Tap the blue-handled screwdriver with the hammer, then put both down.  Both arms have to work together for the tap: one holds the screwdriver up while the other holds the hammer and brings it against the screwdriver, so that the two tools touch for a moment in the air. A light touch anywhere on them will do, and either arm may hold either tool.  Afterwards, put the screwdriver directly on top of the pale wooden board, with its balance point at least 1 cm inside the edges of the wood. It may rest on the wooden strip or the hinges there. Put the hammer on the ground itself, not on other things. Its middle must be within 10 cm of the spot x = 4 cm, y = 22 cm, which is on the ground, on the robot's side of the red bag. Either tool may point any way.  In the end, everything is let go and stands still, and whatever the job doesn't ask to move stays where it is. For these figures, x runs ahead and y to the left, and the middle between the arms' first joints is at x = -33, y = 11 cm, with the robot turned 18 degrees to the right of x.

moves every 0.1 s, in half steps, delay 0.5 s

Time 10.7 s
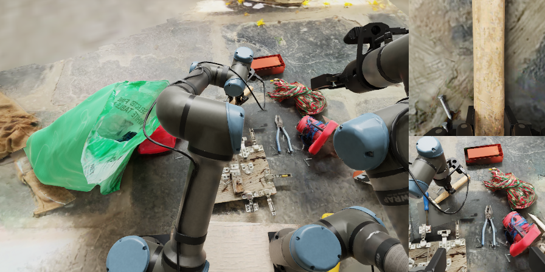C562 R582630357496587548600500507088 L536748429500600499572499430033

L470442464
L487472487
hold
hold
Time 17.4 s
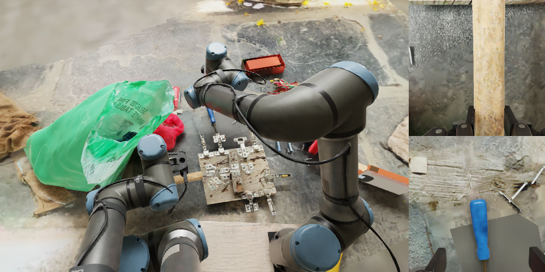C562 R508732415500600500599500514088 L462726320500600500519500402033

R498534496500494498500
R498526496500494500500
R500528496
R500528498
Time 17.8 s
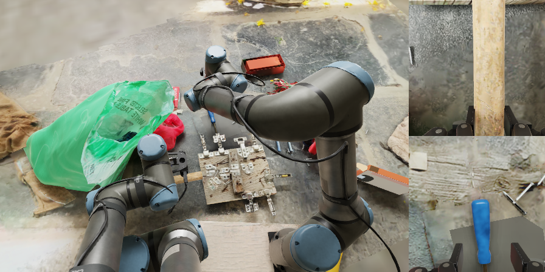C562 R508737414500600500598500518053 L462726320500600500519500402033

R500534498
R498534498500498500500
R500534498
R500534498
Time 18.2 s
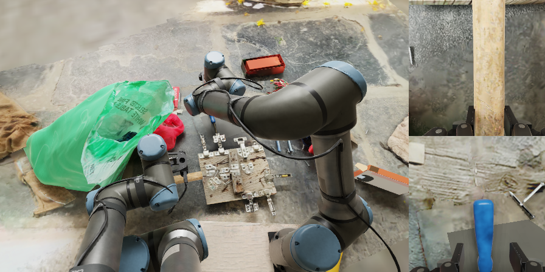C562 R508742413500600500598500521053 L462726320500600500519500402033

R500526498
R500516498498498500460
R500506498498498500460
R500502498500500500460
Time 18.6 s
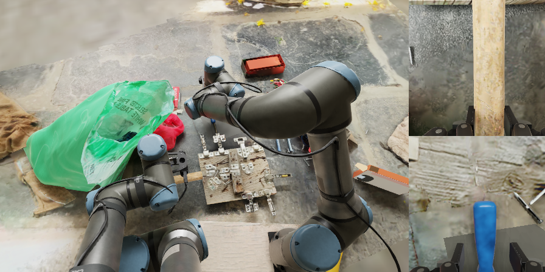C562 R507748413500600500597500522053 L462726320500600500519500402033

R502500500500502500465
R502500500500500500476
R502500500500500500476
R500500500500500500476
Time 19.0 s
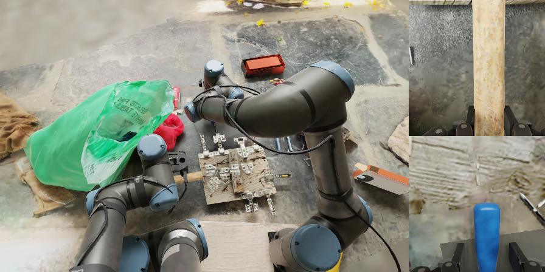C562 R507752413500600499597500523035 L462726320500600500519500402033

hold
hold
hold
hold
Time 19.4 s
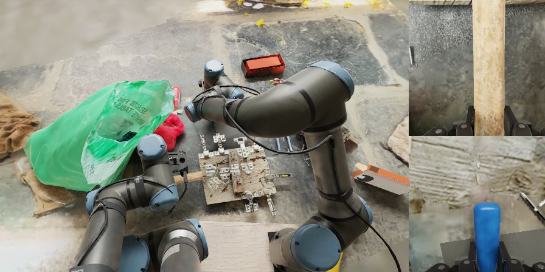C562 R507752413500600500597500523024 L462726320500600500519500402033

R499498512
R495496524
R492494533
R492494531
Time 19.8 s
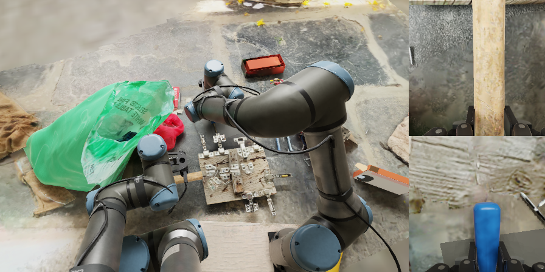C562 R507752413500600499597500523024 L462726320500600500519500402033

R495496524
R495498524
R493498525
R492498531
R492498531
